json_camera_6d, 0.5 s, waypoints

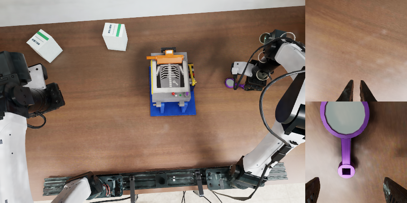R 401 -81 814, 3 31 95, 29 -91 29, 65. L -300 -4 587, -11 -1 99, 93 -35 10, 7. Camera 791, -1 -31 -95
{"right": {"position": [0.401, -0.081, 0.814], "rotation": [-0.955, -0.273, 0.114, 0.295, -0.911, 0.290], "gripper": 0.065}, "left": {"position": [-0.300, -0.004, 0.587], "rotation": [-0.348, -0.936, -0.049, 0.931, -0.351, 0.104], "gripper": 0.007}}

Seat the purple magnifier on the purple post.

{"right": {"position": [0.399, -0.066, 0.832], "rotation": [-0.955, -0.272, 0.114, 0.295, -0.903, 0.313], "gripper": 0.064}, "left": {"position": [-0.300, -0.004, 0.587], "rotation": [-0.348, -0.936, -0.048, 0.931, -0.351, 0.104], "gripper": 0.007}}
